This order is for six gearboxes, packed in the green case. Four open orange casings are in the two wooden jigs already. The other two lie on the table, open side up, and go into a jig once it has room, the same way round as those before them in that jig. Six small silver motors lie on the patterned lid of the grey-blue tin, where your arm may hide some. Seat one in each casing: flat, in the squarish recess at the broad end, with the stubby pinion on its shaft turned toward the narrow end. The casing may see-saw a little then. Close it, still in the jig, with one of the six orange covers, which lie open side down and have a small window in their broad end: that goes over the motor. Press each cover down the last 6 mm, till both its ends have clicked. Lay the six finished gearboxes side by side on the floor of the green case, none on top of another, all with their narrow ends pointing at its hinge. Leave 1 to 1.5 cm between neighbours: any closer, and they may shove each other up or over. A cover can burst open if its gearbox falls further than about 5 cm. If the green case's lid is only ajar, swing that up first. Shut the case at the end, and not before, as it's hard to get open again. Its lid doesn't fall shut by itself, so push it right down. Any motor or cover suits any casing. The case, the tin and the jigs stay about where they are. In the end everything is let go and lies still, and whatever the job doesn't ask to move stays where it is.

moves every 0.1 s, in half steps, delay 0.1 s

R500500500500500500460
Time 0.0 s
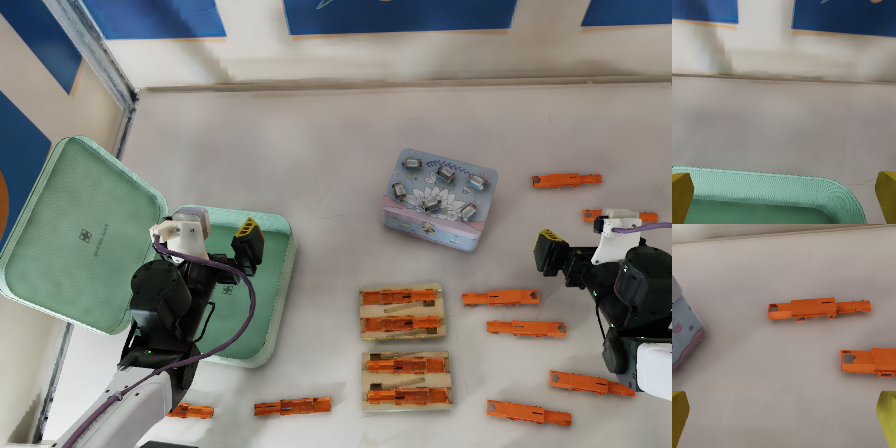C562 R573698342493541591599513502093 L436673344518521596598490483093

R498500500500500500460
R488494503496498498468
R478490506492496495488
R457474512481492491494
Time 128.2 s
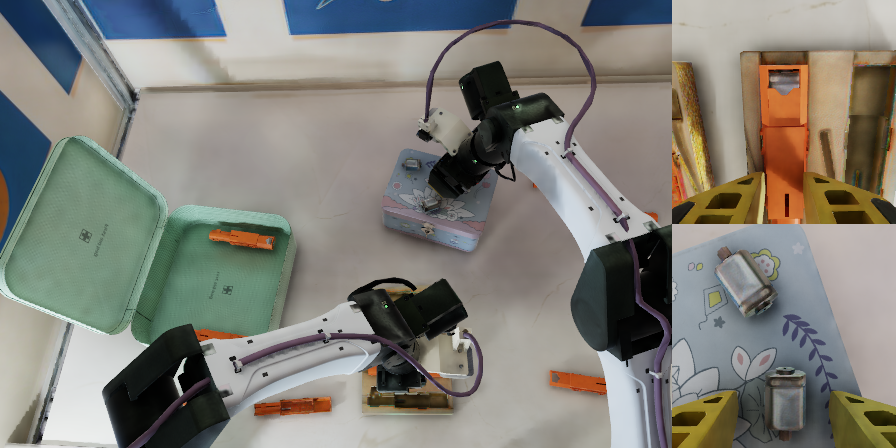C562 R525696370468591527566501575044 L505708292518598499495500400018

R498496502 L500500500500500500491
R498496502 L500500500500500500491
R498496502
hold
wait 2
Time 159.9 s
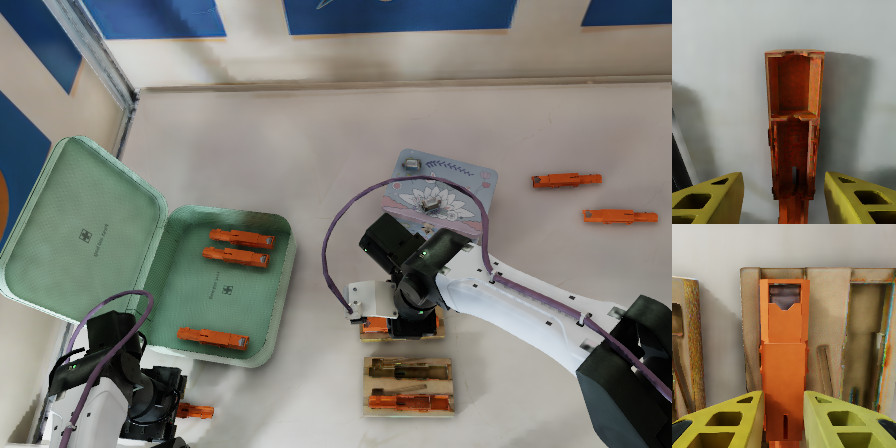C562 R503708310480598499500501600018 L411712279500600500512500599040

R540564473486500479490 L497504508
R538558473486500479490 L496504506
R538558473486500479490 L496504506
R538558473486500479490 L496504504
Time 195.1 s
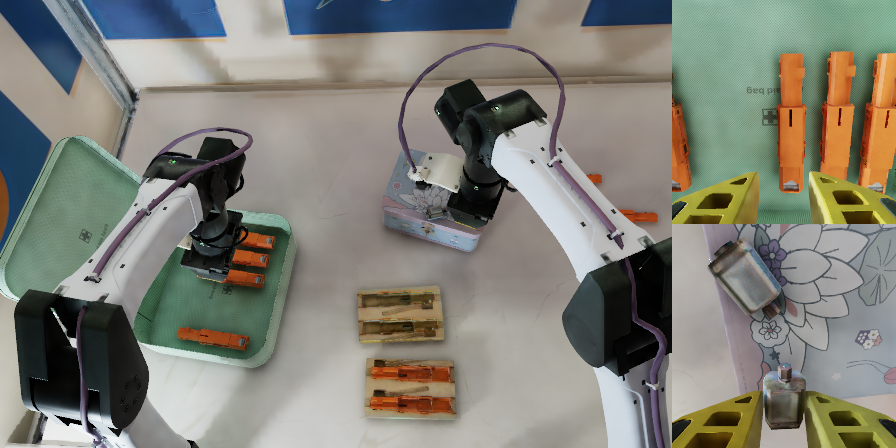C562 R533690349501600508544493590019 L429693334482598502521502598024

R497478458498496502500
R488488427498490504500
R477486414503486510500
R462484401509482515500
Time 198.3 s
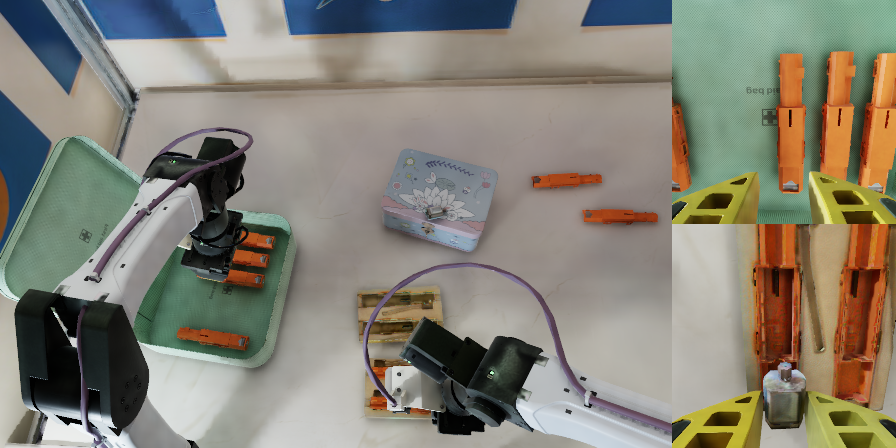C562 R516706279481598504507498600019 L429693334482598502521502598024

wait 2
R500502500
R500506498
R500508498
R502510496
R504512494
R505514492
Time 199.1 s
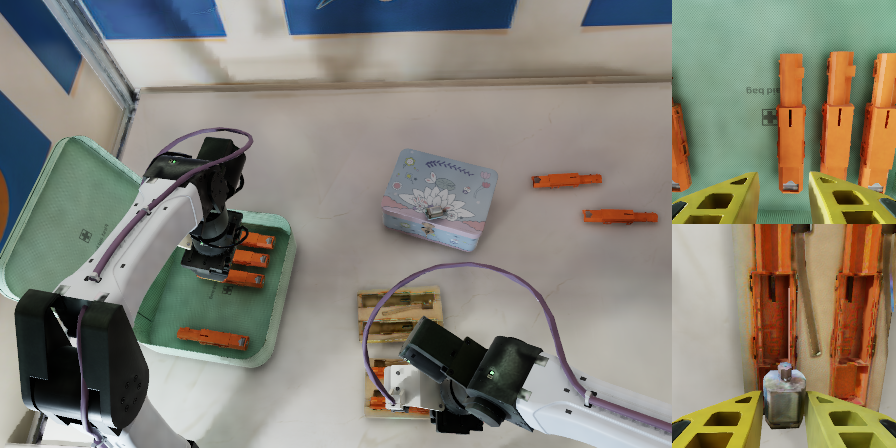C562 R515706279480598505507497600019 L429693334482598502521502598024

R507512491
R507512491
R507510493
R507510491
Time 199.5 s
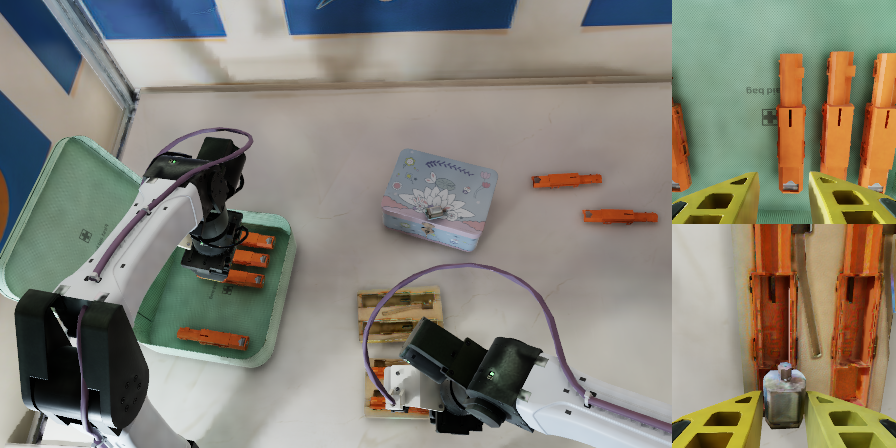C562 R516707279480598504508497600019 L429693334482598502521502598024

R505508494
R504506496
R502506500
R502508500
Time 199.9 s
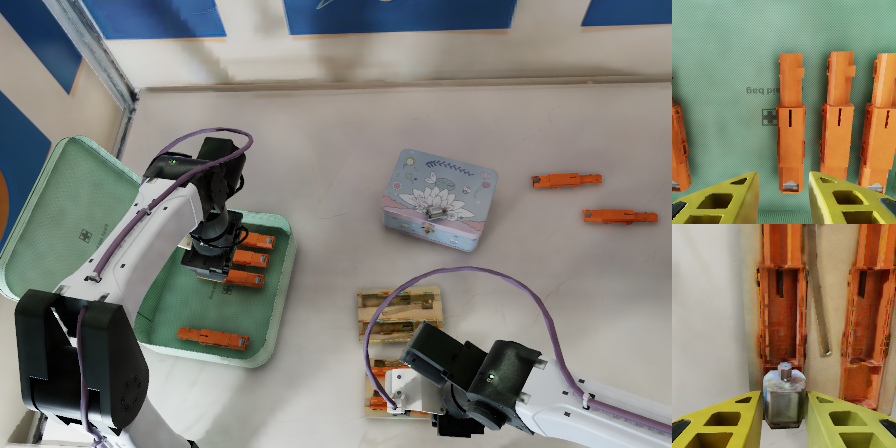C562 R516708278481598504507498600019 L429693334482598502521502598024

R502508502
R502508502
R502508502
R504506502
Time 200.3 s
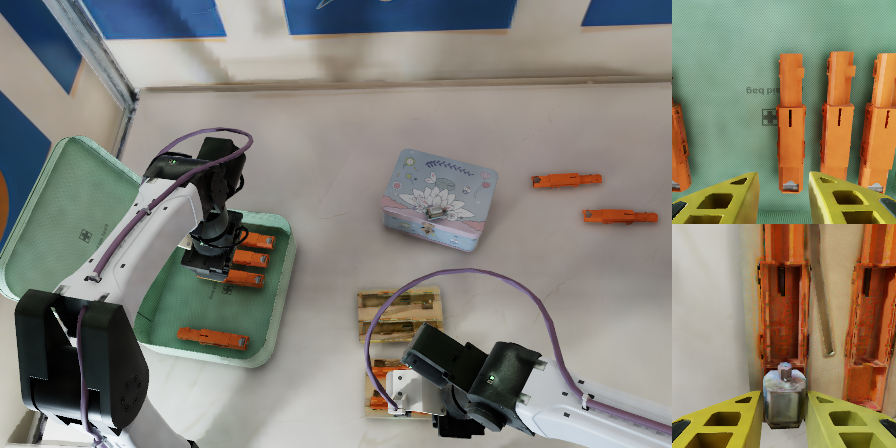C562 R516709278480598504507497600019 L429693334482598502521502598024

R504506502
R506504502
R506504502
R504502504
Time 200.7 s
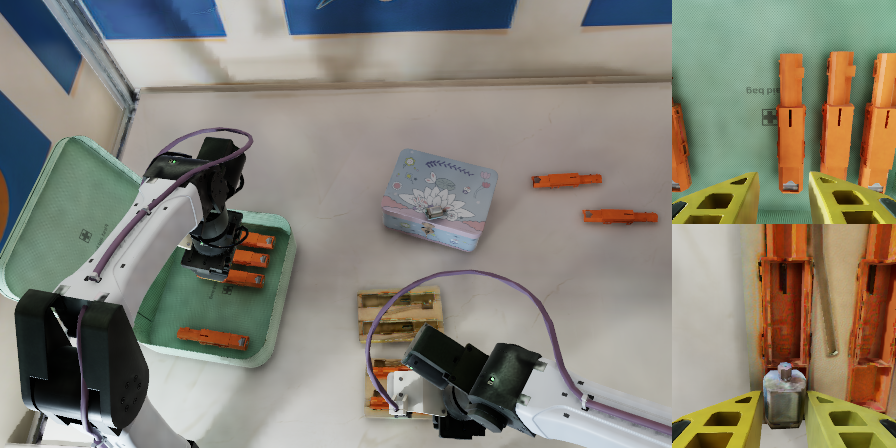C562 R517710277481598504507498600019 L429693334482598502521502598024

R504502504
R504504504
R504504504
R502504502
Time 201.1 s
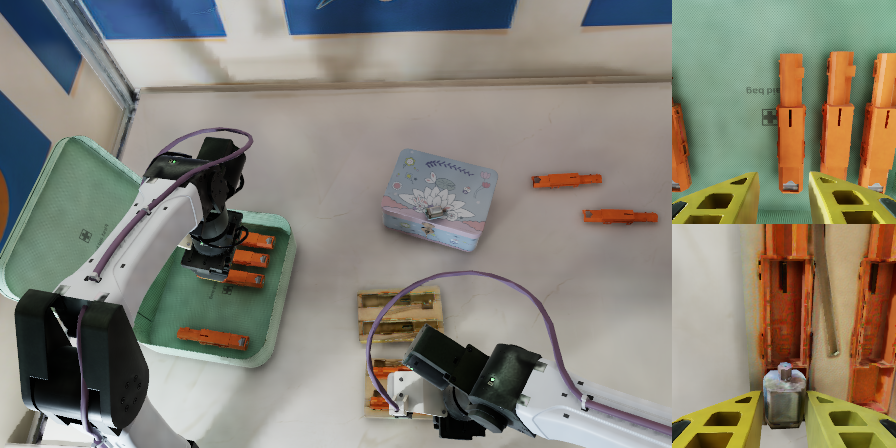C562 R517710277480598504507497600019 L429693334482598502521502598024

R502504502
R502504502
R504504502
R504504502
R504504502
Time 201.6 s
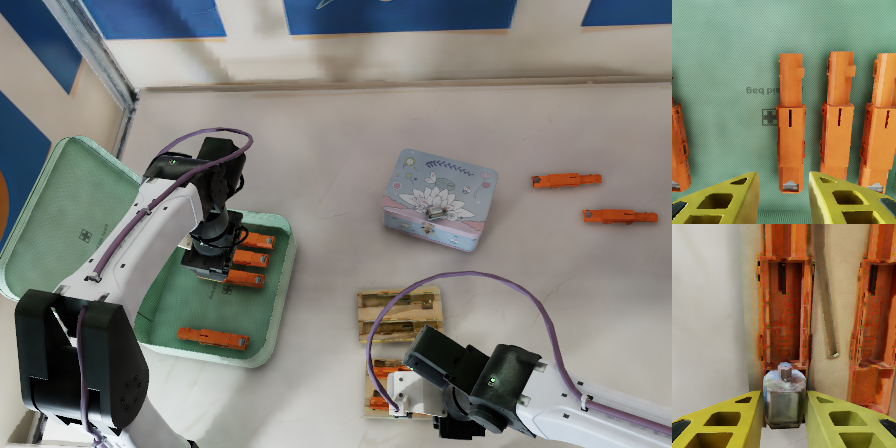C562 R517710278480598504507497600019 L429693334482598502521502598024

R502504502
R502504500
R502504500
R502502500
R502502500
R502502500
R502502500
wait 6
R502500502
R502496502
R502494502
R498492502
R498492502
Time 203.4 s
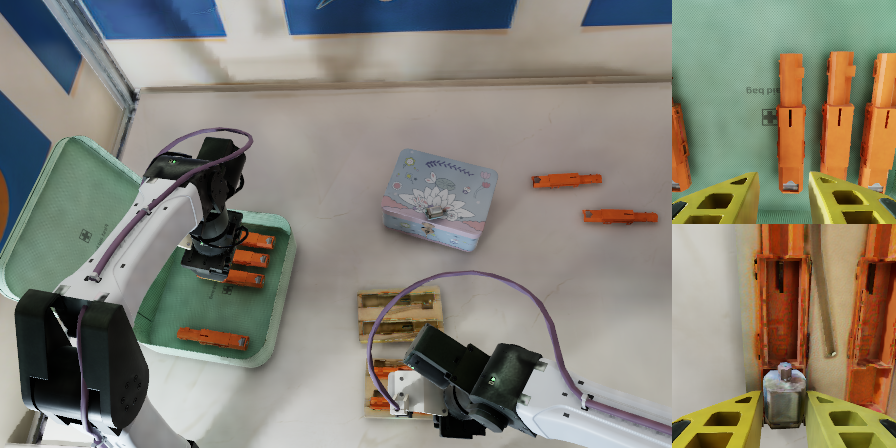C562 R517710278480598504507497600019 L429694334482598502521502598024

R498492500
R500494500
R502494500
R502494502
R502494502
R500494502
R500494500
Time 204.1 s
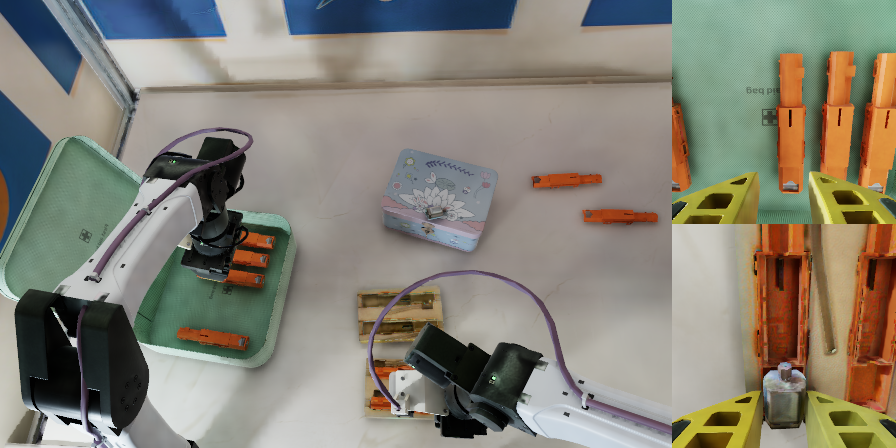C562 R517710278481598504507497600019 L429694334482598502521502598024

R500494500
R500496500
hold
R500498500
R498500500
R498502500
hold
R498504500
R498504500
R498504500
R498504500
R498504500
R498504500
hold
R500504500
R500504498
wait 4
